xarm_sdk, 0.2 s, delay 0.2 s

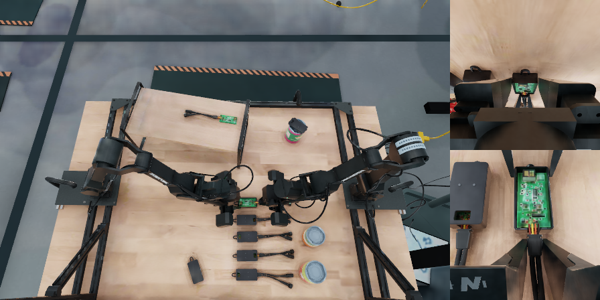R -34 -110 19, 0 63 -78, 100 1 1, 12. L -36 -21 16, 2 -71 -70, 100 4 -1, 35. Camera -301 31 1027, 42 0 -91, 1 -100 1
right.set_servo_cartesian([-33.7, -109.6, 18.8, 179.2, -38.9, 91.0])
right.set_gripper_position(129)
left.set_servo_cartesian([-35.6, -20.9, 15.9, -179.0, 45.4, 92.8])
left.set_gripper_position(373)

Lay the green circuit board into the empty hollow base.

right.set_servo_cartesian([-34.0, -108.7, 11.9, 178.9, -38.9, 91.0])
right.set_gripper_position(0)
left.set_servo_cartesian([-35.9, -19.8, 14.1, -179.1, 44.9, 92.7])
left.set_gripper_position(0)
